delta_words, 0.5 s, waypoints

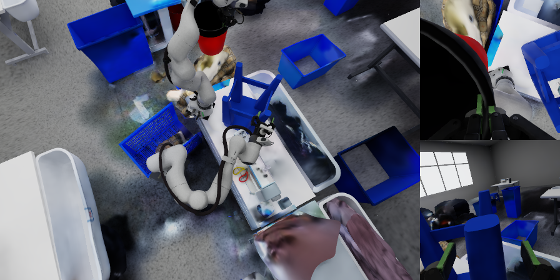R 362 1198 579, 40 -7 92, 91 17 -38, 85. L 89 942 1032, -9 99 12, 74 15 -66, 5. Camera 2337, 0 95 32, 100 0 0

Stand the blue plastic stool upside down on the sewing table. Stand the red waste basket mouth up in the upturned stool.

R left 15 up 58 near 161 tipnear 8 cw 8 tipleft 1 open 1 L right 108 up 48 near 198 tipnear 1 cw 1 tipleft 2 close 4
